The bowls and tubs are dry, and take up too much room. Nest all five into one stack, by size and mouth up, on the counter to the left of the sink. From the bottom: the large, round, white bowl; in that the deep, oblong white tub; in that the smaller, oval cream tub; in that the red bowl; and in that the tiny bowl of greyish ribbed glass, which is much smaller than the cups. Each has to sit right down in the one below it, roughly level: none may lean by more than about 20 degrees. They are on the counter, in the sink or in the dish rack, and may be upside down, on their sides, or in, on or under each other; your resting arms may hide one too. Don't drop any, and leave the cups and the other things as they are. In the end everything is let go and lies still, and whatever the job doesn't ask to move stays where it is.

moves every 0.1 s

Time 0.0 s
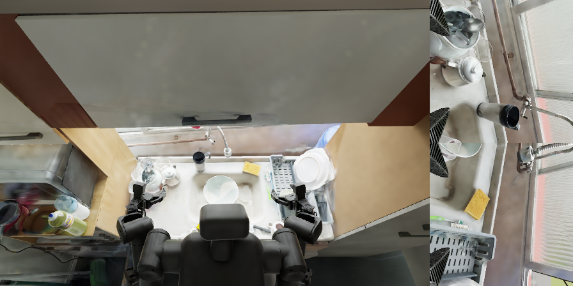C557 R585790372477558578596501527094e577779253 L418789372518557580597503476095e427779251

R503504499499493496460 L509505499500506505460
R506508499498486492460 L517509499500513510460
R511512498497484490460 L521515497499516511460
R511512497497483490460 L520516496499515511463
R511512497497484491465e540481498 L520516495498515512479
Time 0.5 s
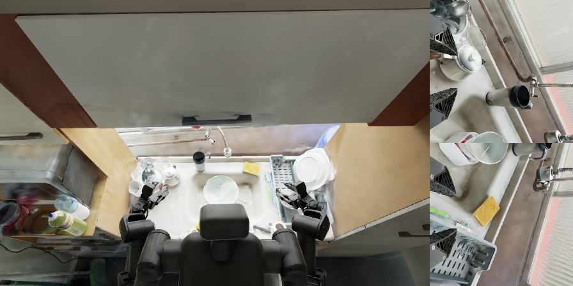C557 R587794371466564569585491551042e590775252 L427793372526560576587520455045e420774245

R511512497497484491476e538480500 L520515496498515512488e472482489
R512512497497484489487 L521514497499515511500
R511512497496484490500 L521515496499515511500
R510512497496483490500 L520515496499515511500
R510512498497483490500 L520514496499515511500
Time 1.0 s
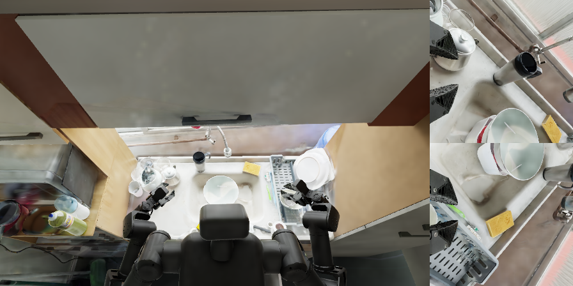C557 R591799370459574553564481575024e606765253 L437799371532565569566537434037e407766244

R509512498497484491500 L519513497499515511500
R509512497497484491500 L520513497500515511500
R509511497497483491500 L520513497500515511500
R510511498497483491500 L520514497499514511500
R510511499497483490500 L519512498499514511500
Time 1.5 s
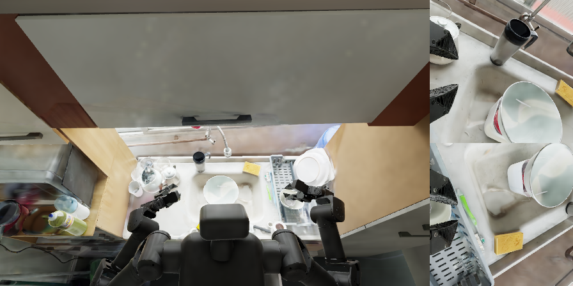C557 R595805368458583536534477591024e617757259 L446805369535572560538548421037e396760251

R510510499497484490500 L520510498500515510500
R510510499497484491500 L519510499500515510500
R510510499498483491500 L518511498500514511500
R510510499498483490500 L519510499500514511500
R511510499497484490500 L520511498500514510500
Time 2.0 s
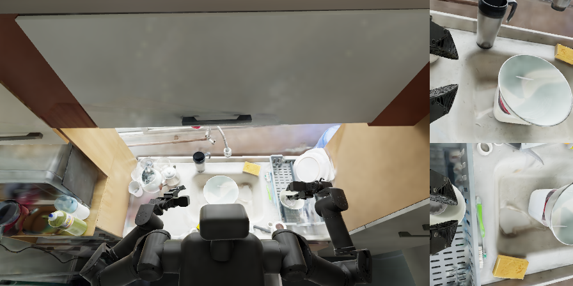C557 R599810367464591520501479598024e625748268 L456810368535578552507553415037e388755263

R510509499497484490500 L518510500500514510500
R511509500498483490500 L519510499500514510500
R511509500498483491500 L518509500500514510500
R512508500497484490500 L519510499500514510500
R511508500497484490500 L518509501501513510500
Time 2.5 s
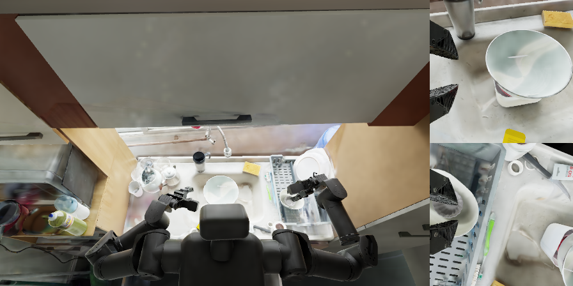C557 R604816365475597505469487594024e629741278 L464815367531584544476552418037e388756275

R510507501498483491500 L519509500500513510500
R510508501498483491500 L518508500500513509500
R510507502498484490500 L518508501501513509500
R509507503499484491500 L517509501500513510500
R507507503499484492500 L518509500500513509500
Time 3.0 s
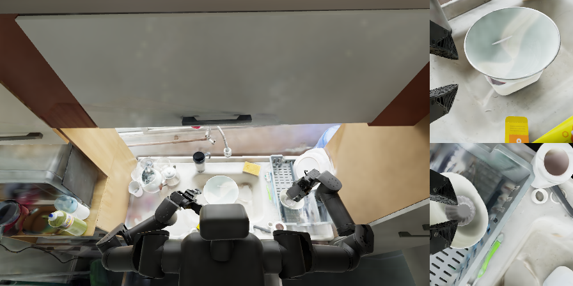C557 R609821364492600495440499580024e629740287 L473820365525589538448545427037e393762284

R508508501498484492500 L518508501501512509500
R507508502498484492500 L517509500500512509500
R504504503499491495500 L512505501500508505500
R502503503499492496500e499496510 L508503502501506505500
R505505500499489494500e499495510 L509505500500507506500
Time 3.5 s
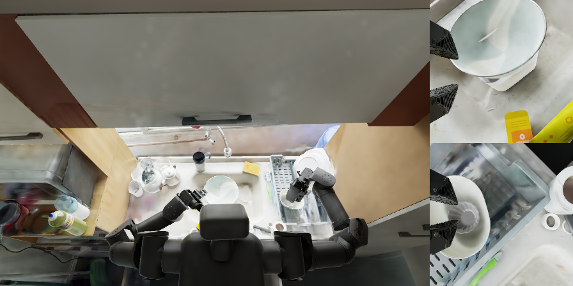C557 R612824364505599491424510565024e627742293 L479824365519592535431538438037e398765291

R507504501499490494500 L511505499500508505500
R504502502499495497500 L506502501500504503500
R502503501499495498500 L505502501500503503500
R502503500500494497500 L505503501500504503500
R502503500500495497500e501496504 L505503500500504503500
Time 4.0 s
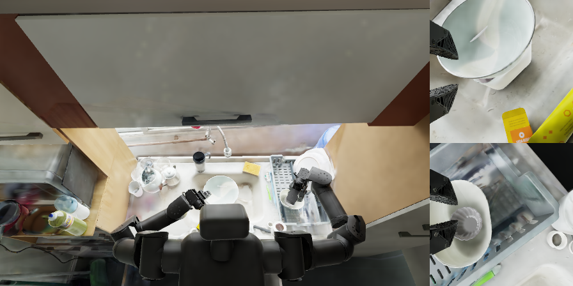C557 R614826364513599490418516555024e626742296 L482825365516593534424533444037e401767295

R501503500499495498500e501495505 L505503500500504503500
R504501501499494497500 L506503500500504502500
R504501501500495497500 L505503501500504503500
R502502501500497498500 L503502501500503502500
hold
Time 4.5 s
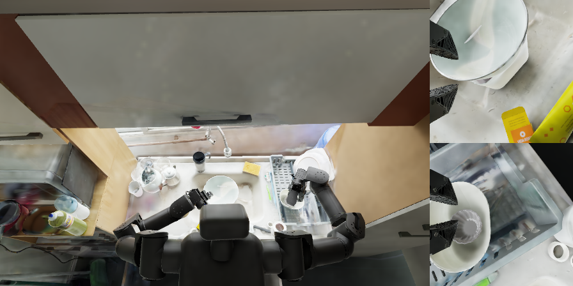C557 R615827364517598490415520549024e626741297 L485827365515593533420530449037e403767297

hold
hold
hold
R502509498501498502500 L499512500499500500500
R505518497501497503500 L498524499498500501500
R506513495 L498519497
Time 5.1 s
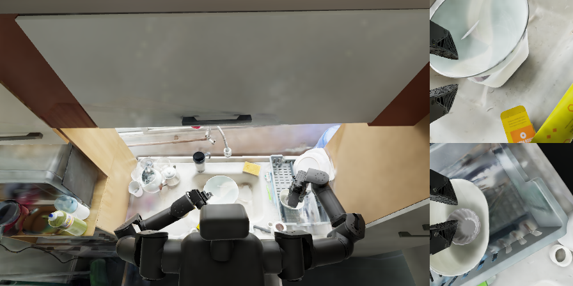C557 R616831363515599492413517547024e626742297 L484832365514594532419529448037e403768297

R503512497500499501500 L500516499
R502515498 L502518503499500500500
R503515496500500501500 L501520501
R501509497 L501511500
R501507498 L500508501
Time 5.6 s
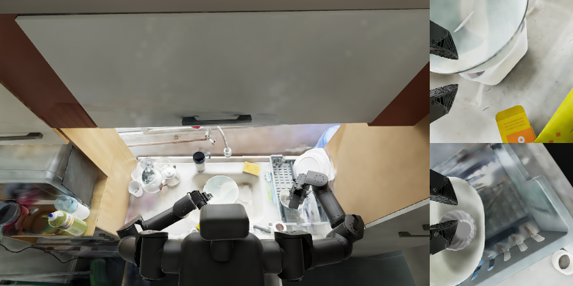C557 R618837363514599493413516546024e625743297 L484839366514594531419528448037e405769297

R501508499 L502509502
R500508499 L501509502
R500506499 L502507502
R500505499 L501506502
R500505499 L501505502
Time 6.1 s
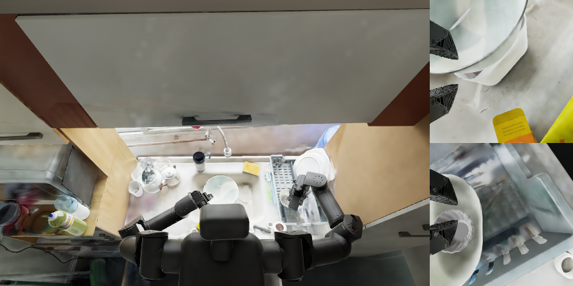C557 R618840362514599493413516546024e624744297 L485843367514594530419528448037e407770297

R500505499 L501505502
R500505499 L502505502
R500504499 L501504501
R500502500
hold
